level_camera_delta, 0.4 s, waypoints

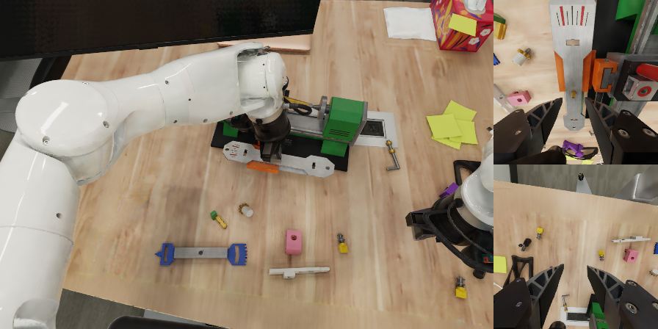R 333 610 181, 1 100 -1, -100 1 4, 39. L 81 693 400, 27 96 -6, 22 0 98, 39. Camera 802, 0 88 47, 100 0 0

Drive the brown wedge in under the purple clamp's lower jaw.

R500500500500500500501 L498483500500500499499
